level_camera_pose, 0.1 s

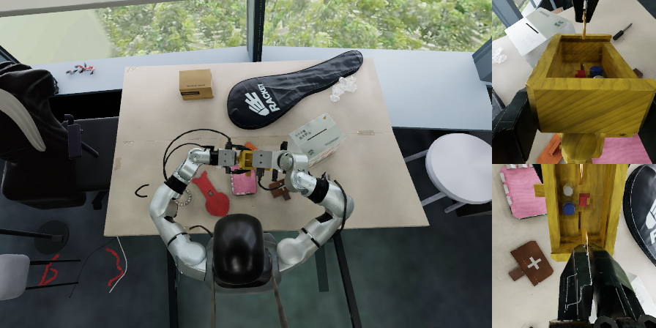R 72 818 298, -35 88 33, 7 -32 94, 2. L 3 845 312, 94 32 5, -6 33 -94, 62. Camera 1039, 0 94 33, 100 0 0
R518704324465588533507468594002 L501711328594532505494533406062

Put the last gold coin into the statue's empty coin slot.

R517706325465588532506468595000 L501711328594532505494533406021
